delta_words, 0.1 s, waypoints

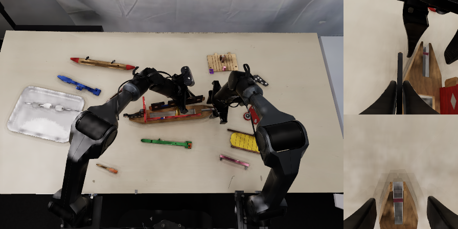R 170 887 348, -25 97 -5, 12 -2 -99, 53. L 94 864 382, 72 70 1, 20 -19 -96, 5. Camera 933, 2 94 34, 100 -2 0

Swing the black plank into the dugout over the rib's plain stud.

R left 5 down 10 away 3 tipaway 1 cw 1 tipleft 1 open 1 L left 5 up 2 away 1 tipaway 1 tipright 1 close 5
